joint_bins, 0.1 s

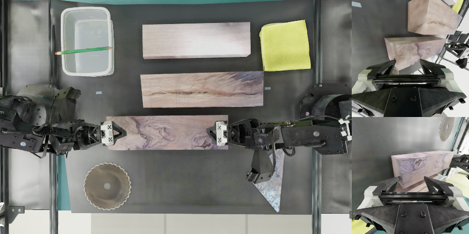R joints 10 -13 45 -11 23 -72, -44 -102 120, -2 58 -81, -1 81 58, 78. L joints -21 -33 60 26 32 -134, -52 204 129, 1 -59 -81, 9 -80 59, 78. Camera 0 13 857, -1 2 -100, 0 -100 -2

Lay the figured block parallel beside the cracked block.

128 128 128 127 128 129 255 128 128 128 127 128 128 253
